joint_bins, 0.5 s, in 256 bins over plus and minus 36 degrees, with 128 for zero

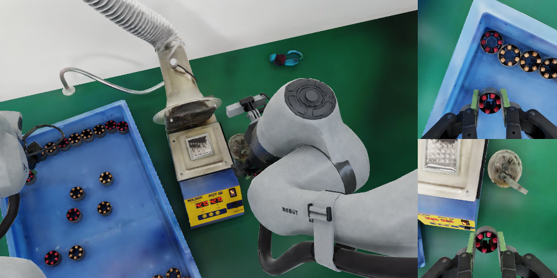R joints 9 -2 9 -143 0 152 9, 491 -154 172, 19 5 -98, 18 -98 -2, 34. L joints -12 39 17 -104 -7 151 -26, 688 380 50, 16 13 -98, 58 -81 -1, 34. Camera 184 39 893, 49 -14 -86, -28 -96 0

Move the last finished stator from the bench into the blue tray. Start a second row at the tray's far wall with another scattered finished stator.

158 162 150 168 104 119 171 1 130 132 126 131 127 129 129 0
